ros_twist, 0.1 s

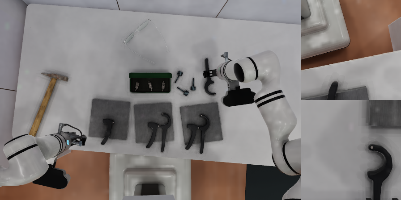R 451 -241 52, 14 2 -99, -12 99 0, 32. L 225 251 101, 1 0 -100, 28 96 0, 28. Camera 303 -5 868, 6 0 -100, -2 -100 0

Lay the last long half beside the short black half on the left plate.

right_twist: {linear: {x: -0.006, y: 0.000, z: -0.091}, angular: {x: 0.00, y: 0.00, z: 0.00}}
right_gripper: {position: 0.033}
left_twist: {linear: {x: 0.000, y: 0.000, z: 0.000}, angular: {x: 0.00, y: 0.00, z: 0.00}}
left_gripper: {position: 0.028}
